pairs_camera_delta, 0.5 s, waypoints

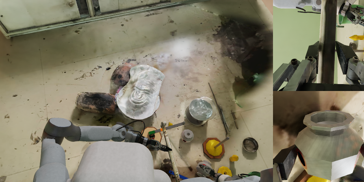R 413 477 1356, -33 -4 94, -71 -64 -28, 90. L 177 316 1190, 95 28 -13, -1 45 89, 26. Camera 1476, 2 -45 -89

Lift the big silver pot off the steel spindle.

R: position x=-9 y=-11 z=-4 rotation rx=-15.0 ry=+21.3 rz=-10.3 grip=-41 | L: position x=+0 y=+0 z=+0 rotation rx=+0.0 ry=-0.2 rz=+0.0 grip=-26
